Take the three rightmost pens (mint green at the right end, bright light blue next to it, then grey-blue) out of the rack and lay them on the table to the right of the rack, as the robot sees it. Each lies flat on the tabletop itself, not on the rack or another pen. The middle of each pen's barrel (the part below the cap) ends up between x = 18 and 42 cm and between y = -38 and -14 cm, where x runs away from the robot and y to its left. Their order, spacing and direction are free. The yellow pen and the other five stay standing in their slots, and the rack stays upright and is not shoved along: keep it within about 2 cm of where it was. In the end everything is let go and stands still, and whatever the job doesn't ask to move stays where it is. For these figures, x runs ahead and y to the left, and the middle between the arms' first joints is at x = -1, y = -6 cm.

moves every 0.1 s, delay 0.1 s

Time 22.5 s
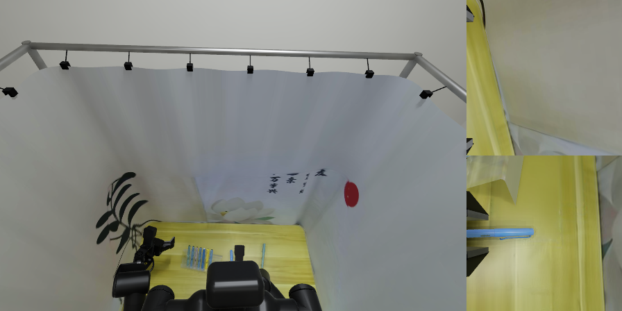C548 R506806335489587549599512502030e578763258 L419768361521557580597500475107e418758242

R500504501
R499502499
hold
hold
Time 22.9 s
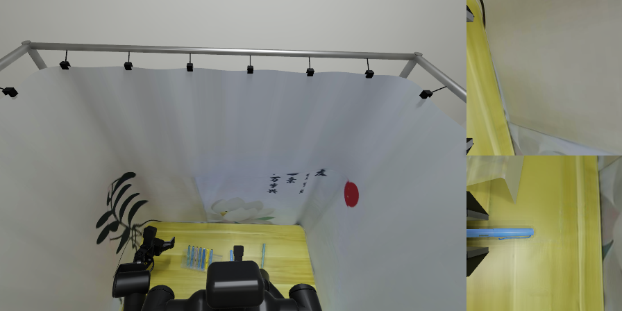C548 R506807335490586549599510503030e577764259 L419768361521557580597500475107e418758242

R498511506
R496520511500498500500
R497520511
R499517510500499500500
R499513507
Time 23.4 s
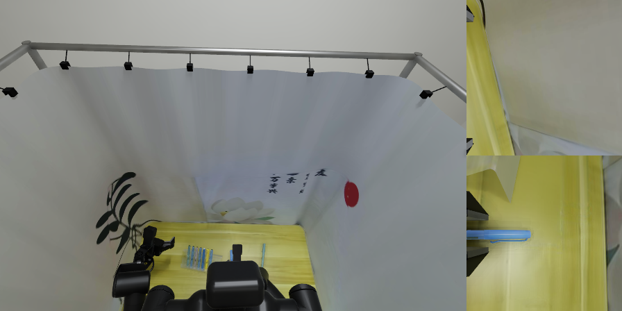C548 R504814339488586549599511505030e577764261 L419768361521557580597500475107e418758242

R500510506
R499507504
R499506503
R500504502500500499470e503500507
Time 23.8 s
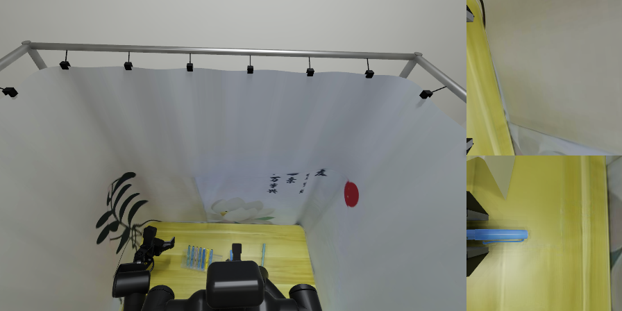C548 R504817341488586549599511505030e576765263 L419768361521557580597500475107e418758242

R500502501500500499470e504500506
R501501500500499500482
R501501499500500500490
R502501500500500499490
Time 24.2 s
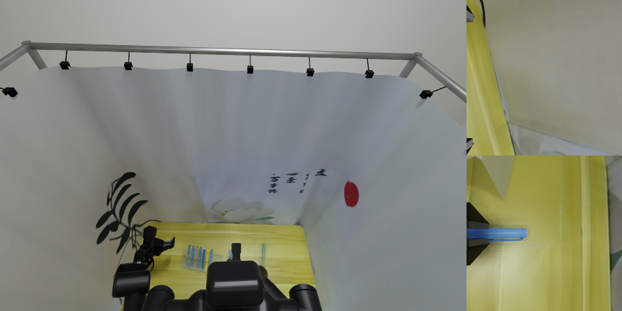C548 R503818342488586549599511505011e577765265 L419768361521557580597500475107e418758242

R502501499499500499490
R501494499
R500487500
R499476501
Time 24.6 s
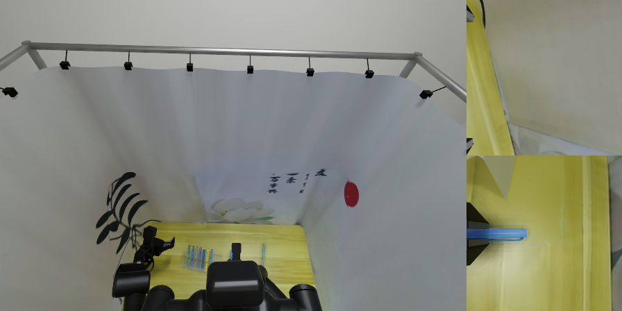C548 R504817341489587548599510505011e577765265 L419768361521557580597500475107e418758242

R500470501
R500480502
R500493502
hold
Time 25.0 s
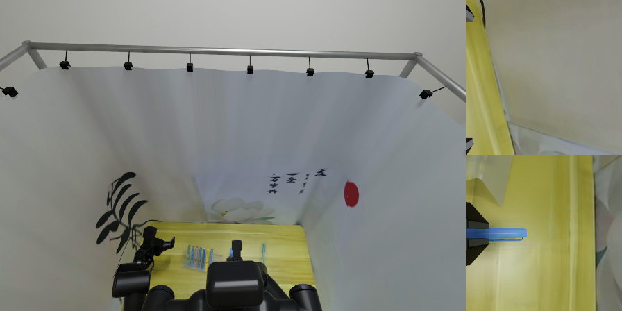C548 R504808341488587549599510505011e577765265 L419768361521557580597500475107e418758242

hold
R510498501500501500490
R520496503
R526497503500504500490
R525497503501506500490
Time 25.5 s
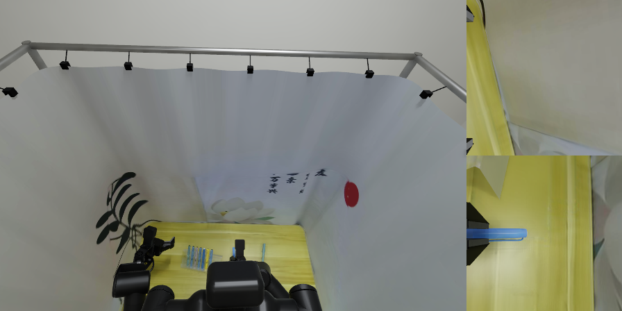C548 R509807342489587549599511504011e579764265 L419768361521557580597500475107e418758242

R525499501500506500490
R525500502500506500490
R526500503500506500490e504497485
R525501502499506500490e503497485
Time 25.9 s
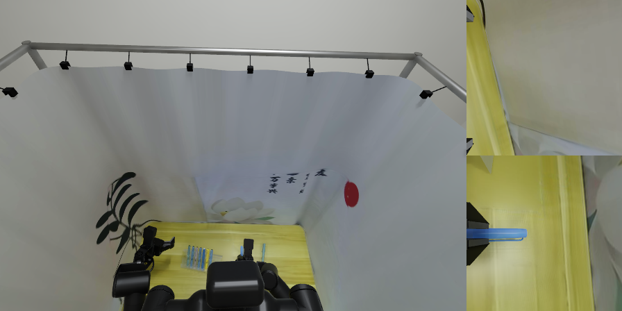C548 R519806343493586550599511495011e584762261 L419768361521557580597500475107e418758242

R525503501499507500490
R525504502500506499490
R524507501500506499490
R522508502500506500490
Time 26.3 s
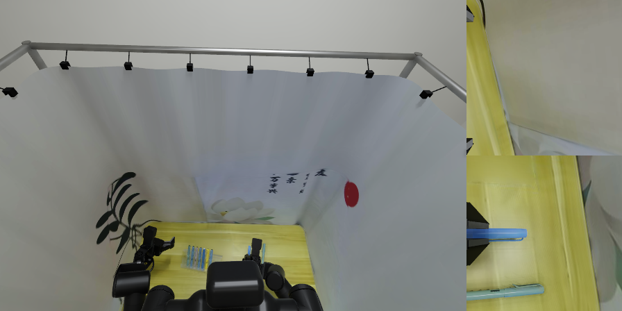C548 R528807344497586550598511486011e586760256 L419768361521557580597500475107e418758242

R519510501500506500490
R518512501500506499490e496499489
R513513499499505499490e495500490
R509513498499503500490
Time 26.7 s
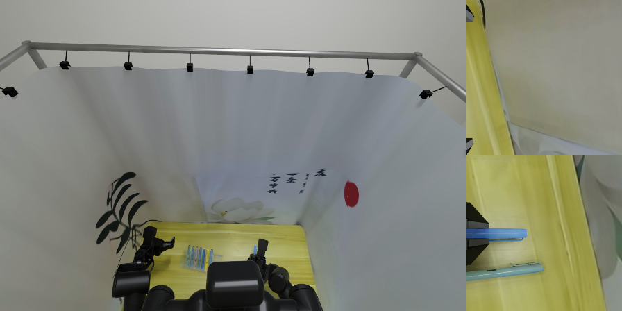C548 R535810345502586551597511479011e587759253 L419768361521557580597500475107e418758242

R506509500
R505508499
R504508500
R504509499
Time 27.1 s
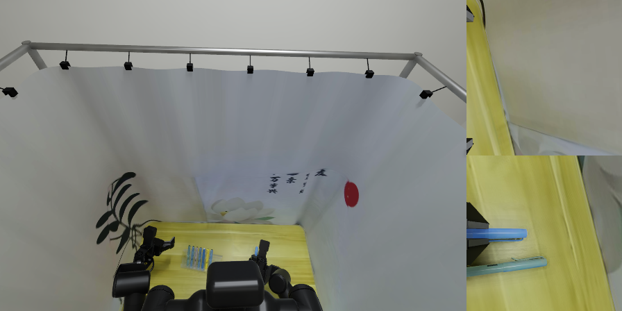C548 R537814345502586551597511477011e587759252 L419768361521557580597500475107e418758242

R503506499
R502506498
R502508499
R502509498
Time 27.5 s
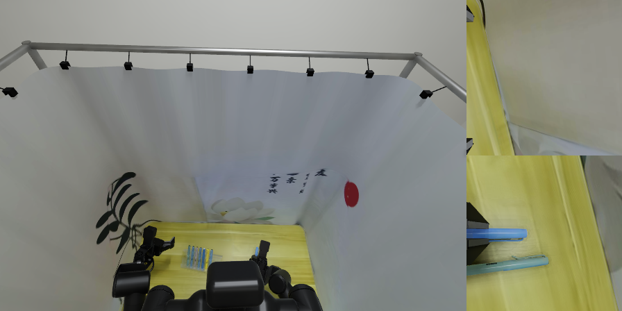C548 R537816346502586551597511477011e587759251 L419768361521557580597500475107e418758242

R502506498
R501503499499501499514
R501502499500501499511
R499501500500500500509
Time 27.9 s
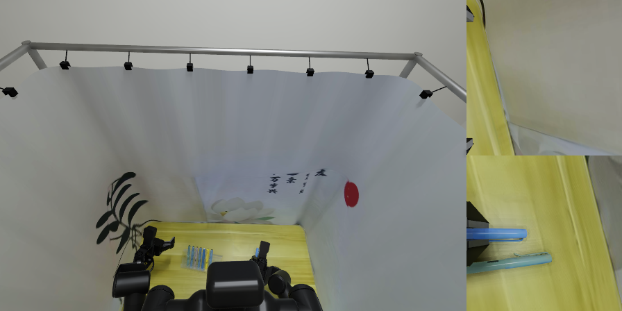C548 R538818345503586550597510476016e587759251 L419768361521557580597500475107e418758242

hold
hold
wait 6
R496490494502498502509
R492480489503496504509
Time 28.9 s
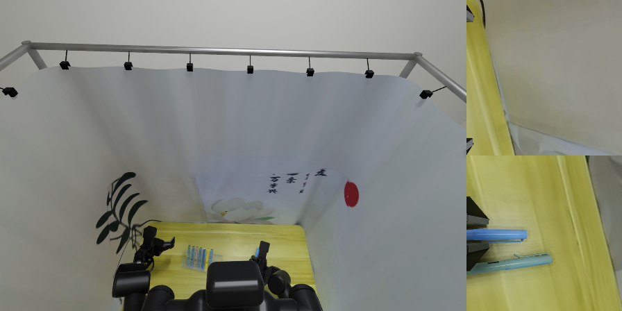C548 R537817345502586551597511477022e587758251 L419768361521557580597500475107e418758242

R482475487506493506506
R473474489508490508500
R469478489508489509500
R470481491508490509500
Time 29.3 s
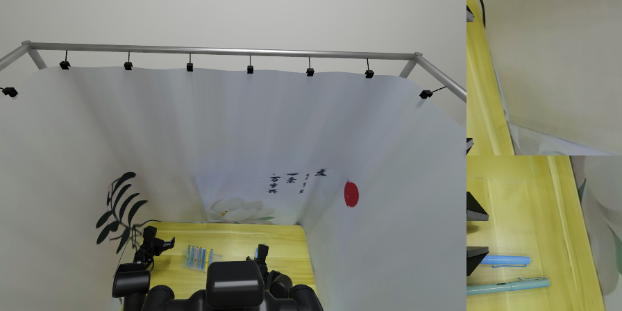C548 R529807341488580558597522489029e591755247 L419768361521557580597500475107e418758242

R479488493505494506500
R477489494505493506500e500498494
R470486496508490508500
R469487495509490510500
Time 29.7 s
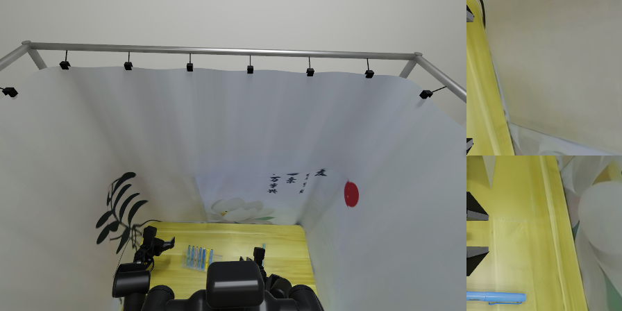C548 R518802339472572563594533504029e593753245 L419768361521557580597500475107e418758242

R471489495509489510500
R474493495508489509500
R476493497508490509500
R479494499509490509500
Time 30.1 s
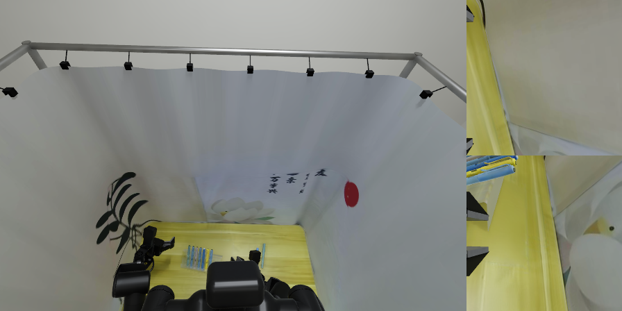C548 R506797338452557566586545524029e595752245 L419768361521557580597500475107e418758242

R480496499509489509500
R482497499508489508500
R484497500509490508500
R486498501509490509500
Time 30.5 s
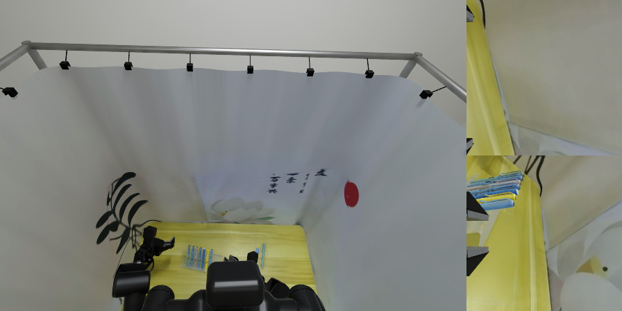C548 R497794338434541564574551543029e596753247 L419768361521557580597500475107e418758242

R487500500508490508500
R493500501505494505500
R494500501504495505500
R493499501506494506500
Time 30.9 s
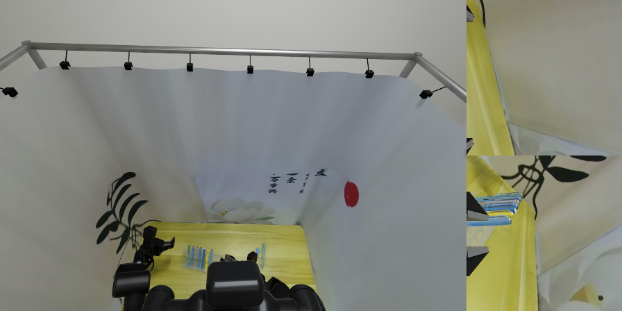C548 R492794338423527558562554557029e595754250 L419768361521557580597500475107e418758242

R493500501506494505500
R495500501503496503500
R495500502502498502500
R494500502503497503500e491505500
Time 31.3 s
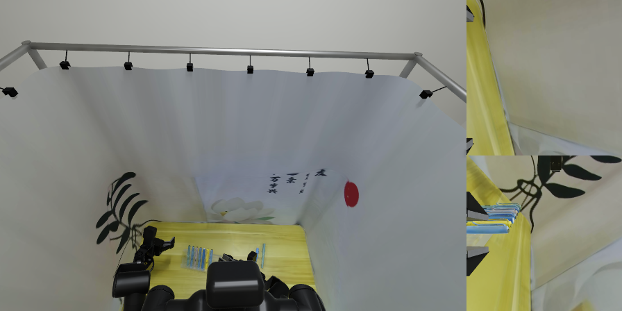C548 R490794339418519554555554564029e594756252 L419768361521557580597500475107e418758242

R493501502503497503500
R498501503
hold
hold
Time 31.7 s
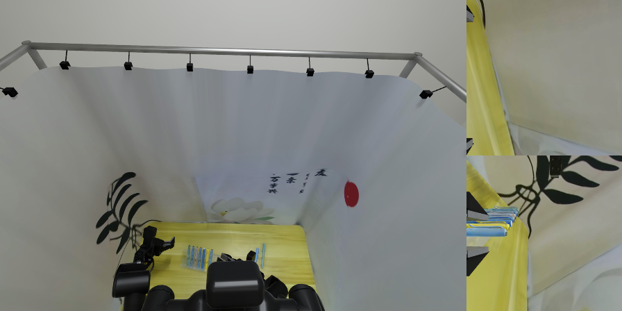C548 R488794339416515552551554567029e590757253 L419768361521557580597500475107e418758242

hold
R488501507
R476504514
R474503515
R478503513
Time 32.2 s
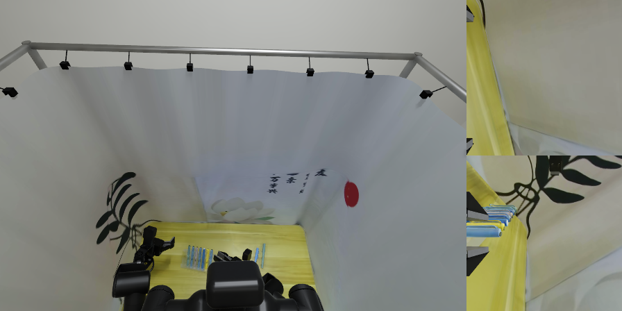C548 R482795343416515552551553567029e586760255 L419768361521557580597500475107e418758242

R484502509
R488501506
R494501503499500500471
R498501501499500500471
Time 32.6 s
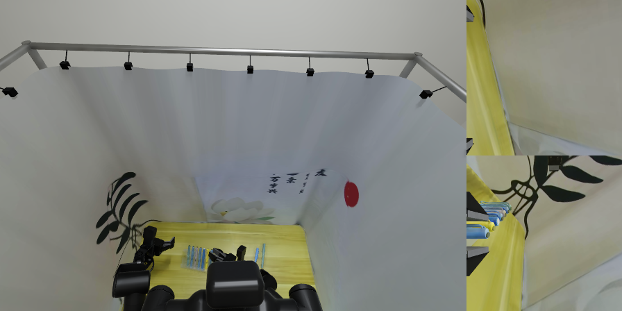C548 R477796346416515552551553567024e581763259 L419768361521557580597500475107e418758242

R500500500500500500483
R500500500500500500489
R500500500500500500489
R500500500500500500489
R500496503
R501492505
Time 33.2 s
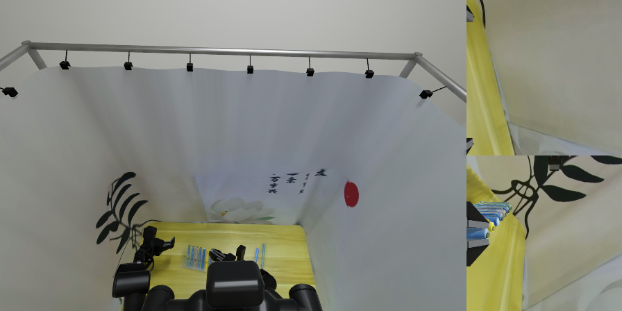C548 R476796346416515552551554567013e580763259 L419768361521557580597500475107e418758242

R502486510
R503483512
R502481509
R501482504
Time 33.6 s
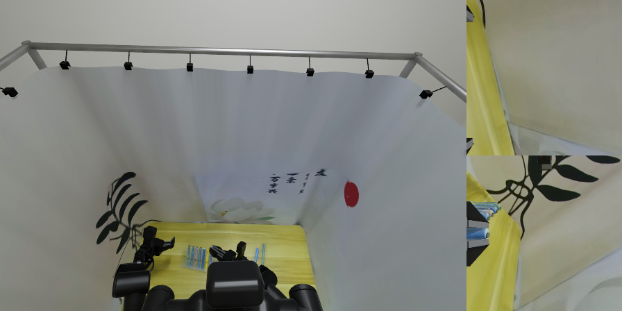C548 R477791350416515552551554567012e581763261 L419768361521557580597500475107e418758242

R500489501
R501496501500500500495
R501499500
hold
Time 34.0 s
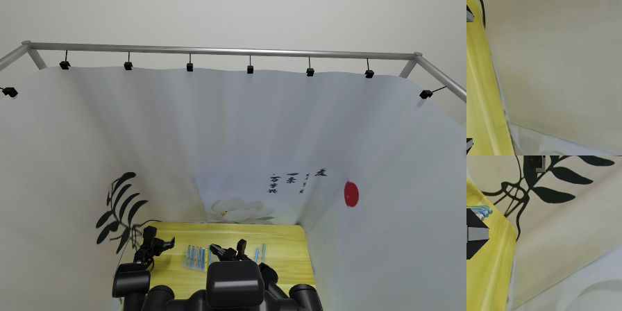C548 R477787350416515552551554567000e582762262 L419768361521557580597500475107e418758242

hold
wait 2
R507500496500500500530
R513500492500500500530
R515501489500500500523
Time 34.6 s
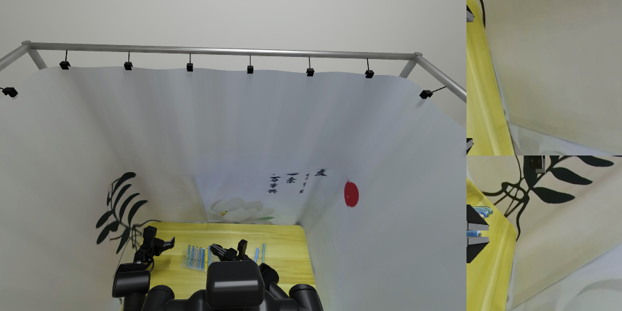C548 R479787350416515552551554567015e584762261 L419768361521557580597500475107e418758242

R514502488500500500507
R514505488
R513506488
R511507489
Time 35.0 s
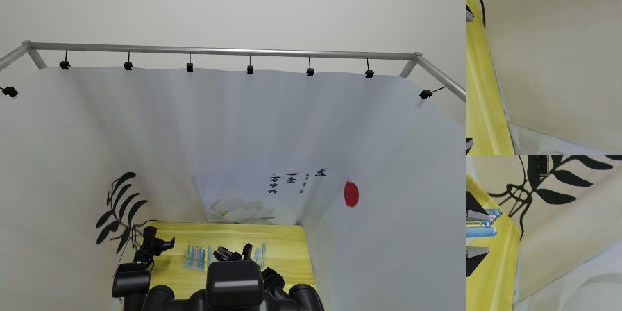C548 R484788345416515552551554567030e589759257 L419768361521557580597500475107e418758242

R508507491
R505506494
R503507495
R503507495
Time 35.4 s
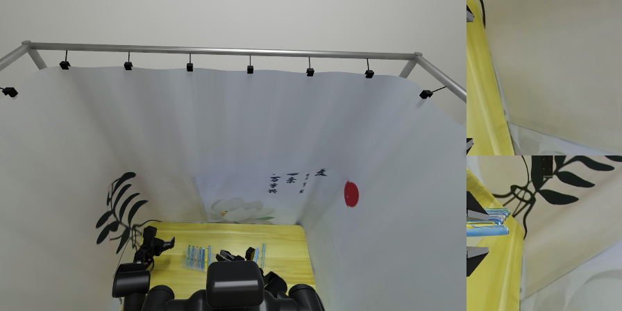C548 R487790342416515552551554567030e591758254 L419768361521557580597500475107e418758242

R503507495
R502505496
R501505496
R500506495
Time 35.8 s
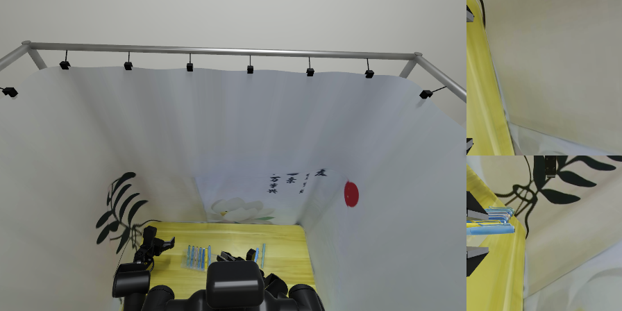C548 R488792341416515552551554567030e591757253 L419768361521557580597500475107e418758242

R499507494
R499505496
R499502498
hold
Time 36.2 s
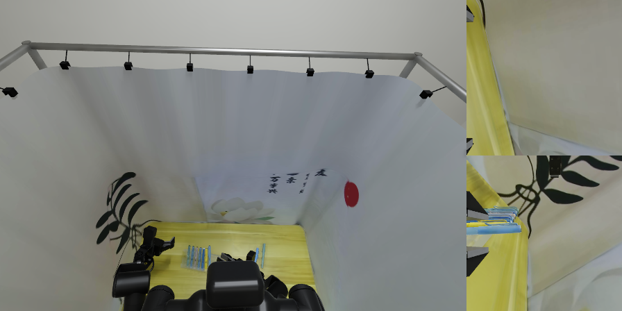C548 R488794340416515552551554567030e591757253 L419768361521557580597500475107e418758242

hold
R491493509500499498500
R483485518500497495500
R477480525501497495500
R475484524501497496500
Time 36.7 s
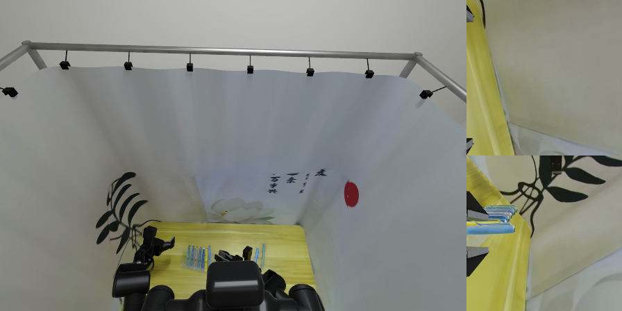C548 R484792344416521550553552567030e589759257 L419768361521557580597500475107e418758242

R481490515501498498500
R484494512
R484501509
R489501506
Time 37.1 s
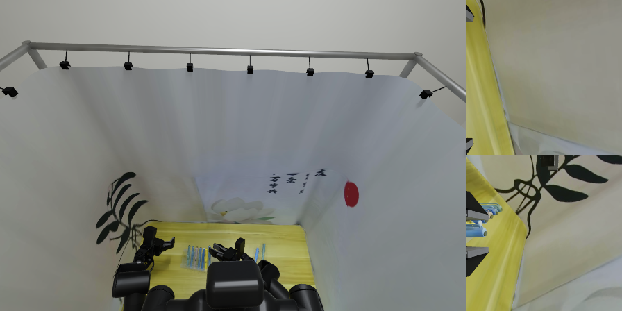C548 R476789350415523548553550569030e585762264 L419768361521557580597500475107e418758242

R493502505
R492503505
R494501503500500500470
R497500501500500500470
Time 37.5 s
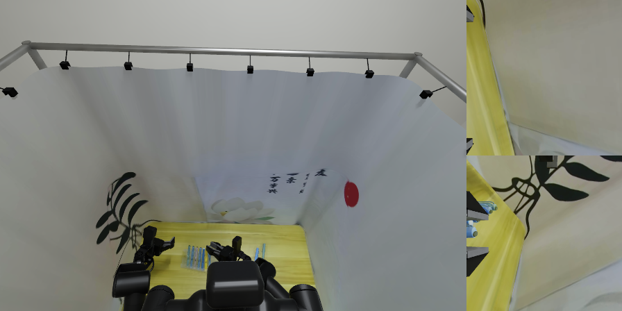C548 R473789352415522548553550569024e581763267 L419768361521557580597500475107e418758242

R499501500500500499482
R499501500500500499488
R500501500500499500488
R500500500500499500488
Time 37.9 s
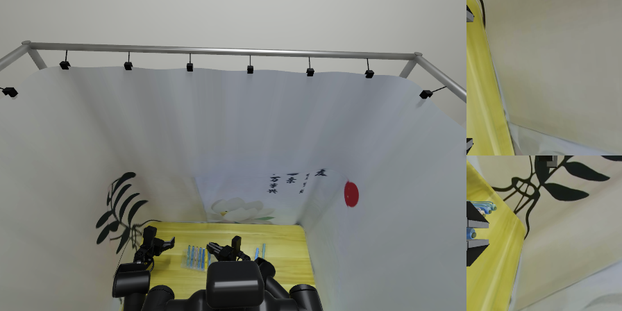C548 R473789352415523548553550569013e581763267 L419768361521557580597500475107e418758242

R501498503
R501494505
R502487505
R502482504
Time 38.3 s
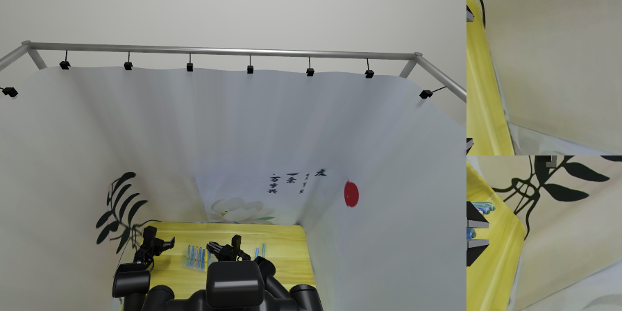C548 R473788353415523548552550569013e581763268 L419768361521557580597500475107e418758242

R502488502
R501495501
hold
hold
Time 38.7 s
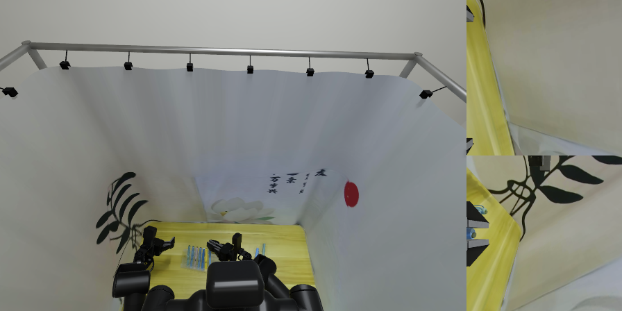C548 R473784354415523548552550569013e583763268 L419768361521557580597500475107e418758242

hold
R511498498497502499490
R521496495495503497490
R530498495493504495490
R535500497491506494490
R527500499493505496490
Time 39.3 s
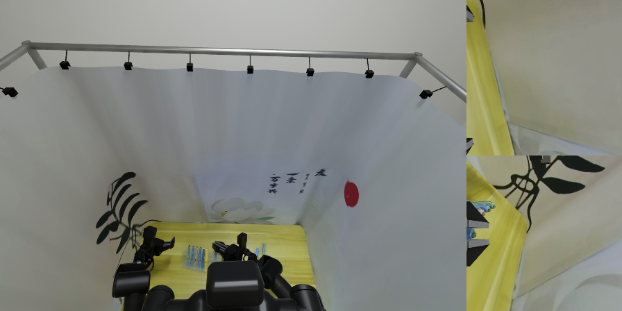C548 R483784352419532550558553561013e588761266 L419768361521557580597500475107e418758242

R526502501493505496490
R532507503491506494490
R528506505493505495490
R527508506492505495490e503498496
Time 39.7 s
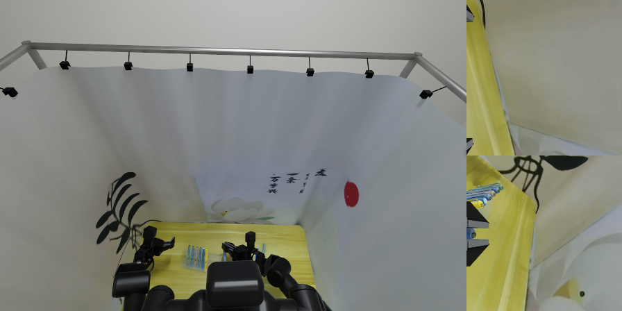C548 R494785352426543551567555550013e593758263 L419768361521557580597500475107e418758242

R530512507490506494490e501499498
R526509509493505496490
R525512509493505496490
R529518510490506494490
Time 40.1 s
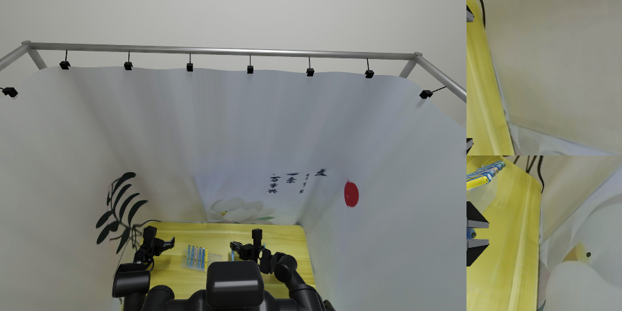C548 R505789354433554550573556538013e594757263 L419768361521557580597500475107e418758242

R522513510493505495490
R521513512492506494490
R523518511488507493490
R524519514488508493490
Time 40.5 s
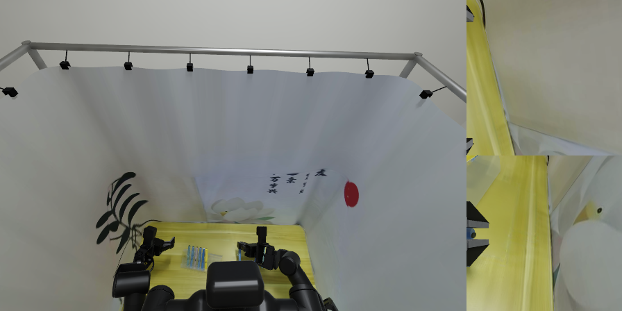C548 R515796357442567546581554524013e594758266 L419768361521557580597500475107e418758242

R521518513488508493490
R517517511488508493490
R515516511488508493490e483508517
R513516509488508493490e481507517
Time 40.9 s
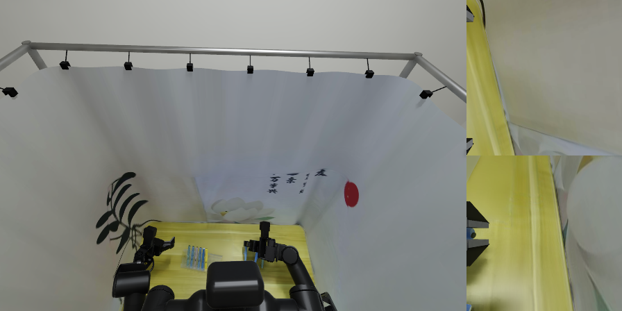C548 R524804361456581538589546504013e590760273 L419768361521557580597500475107e418758242

R511515509488508494490
R508514507488508494490
R507514506487507493490
R504513506490505495490
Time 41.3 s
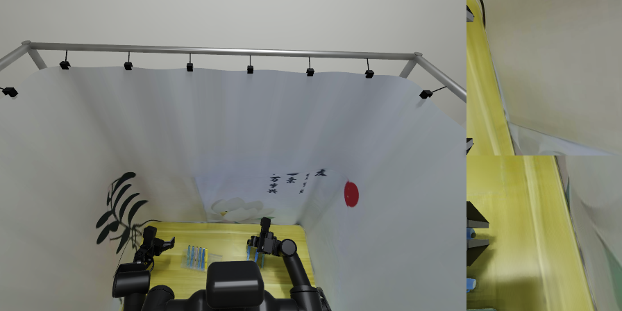C548 R529811363469591526592536486013e584762280 L419768361521557580597500475107e418758242

R504511507495504497490
R502507503497502499490
R501506502e508496505
R501507502e509496504
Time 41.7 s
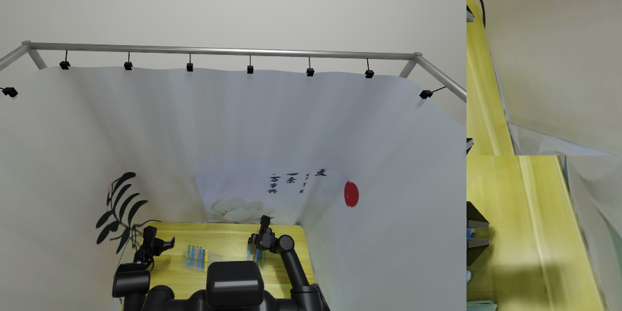C548 R531814365473594520593531479013e582762284 L419768361521557580597500475107e418758242

R504507501
R503507501
R503507502
R502507502
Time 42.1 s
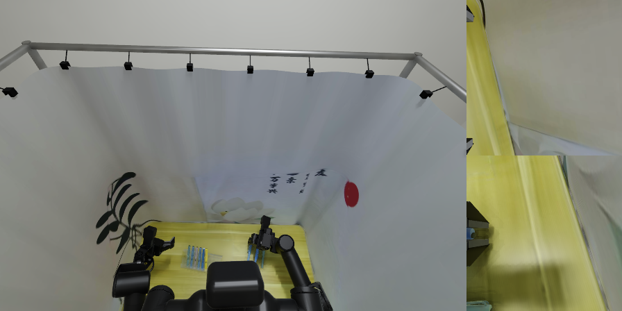C548 R532817366473594520593531479013e584761285 L419768361521557580597500475107e418758242

R500504502500500500514
R497501501500500500509
R497500500500500500507
hold
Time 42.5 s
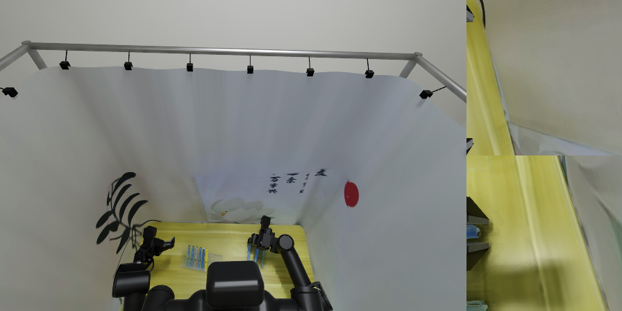C548 R532818366473594520593531479021e584761286 L419768361521557580597500475107e418758242

hold
hold
R502491499500500500510
R505481496500500500510
R507473496501500500506
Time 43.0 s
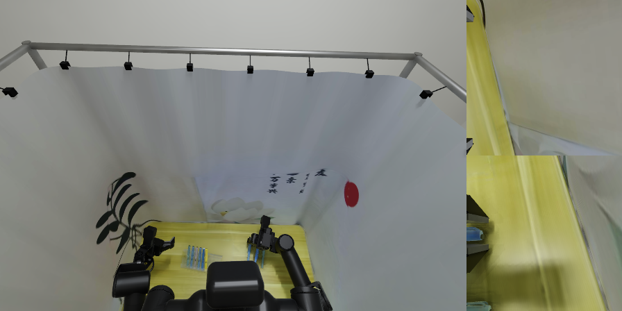C548 R532815366473594520593531479026e584761286 L419768361521557580597500475107e418758242

R508470495
R507471496
R506474497e521490503
R504481498e524487505
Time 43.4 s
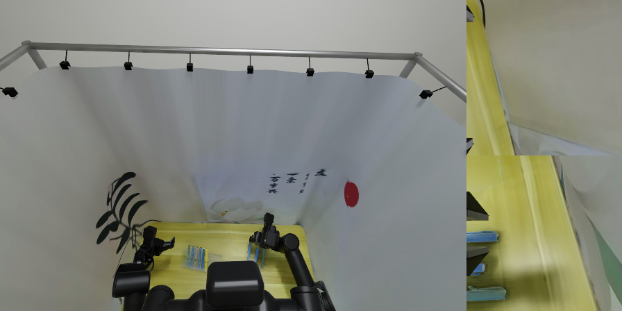C548 R534803364473594520592531479029e587759284 L419768361521557580597500475107e418758242

R505486498
R502493498
R501498500e505497502
Re504497502
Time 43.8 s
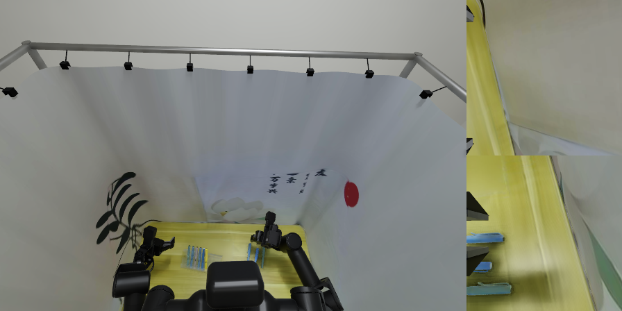C548 R535799363473594520593531479029e593756285 L419768361521557580597500475107e418758242

hold
hold
hold
hold
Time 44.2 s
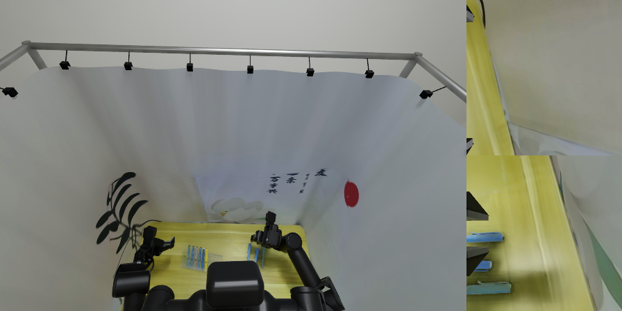C548 R535799363473594520593531479029e594756285 L419768361521557580597500475107e418758242

hold
hold
hold
hold
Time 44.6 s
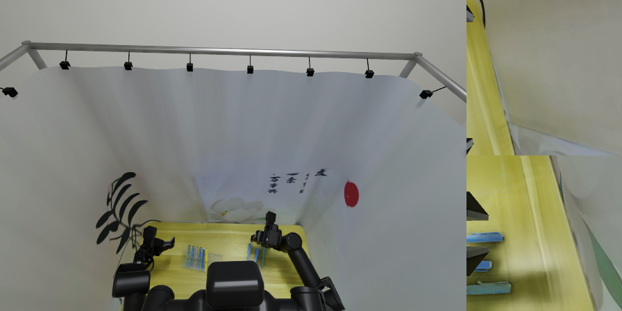C548 R535799363473594520593531479029e594756285 L419768361521557580597500475107e418758242

hold
hold
hold
hold
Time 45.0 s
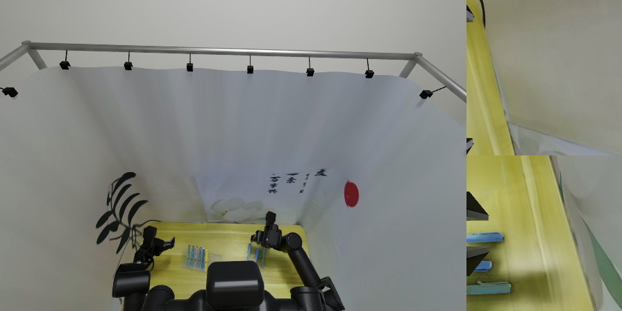C548 R535799363473594520593531479029e594756285 L419768361521557580597500475107e418758242

hold
